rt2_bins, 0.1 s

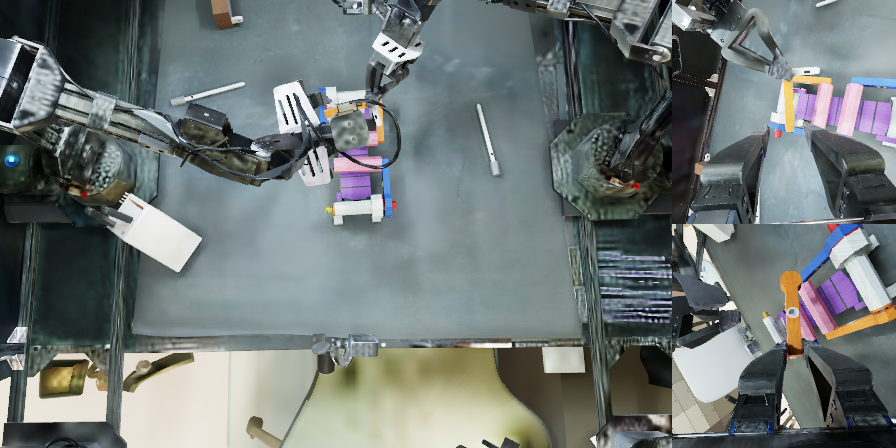R 78 -29 170, -53 45 -72, 58 -43 -69, 13. L 41 41 198, 56 -44 -70, -83 -28 -48, 33. Camera -291 28 1039, 18 1 -98, -1 -100 -1

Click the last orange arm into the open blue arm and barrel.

0 127 129 128 127 129 127 255 128 128 128 128 128 128 119
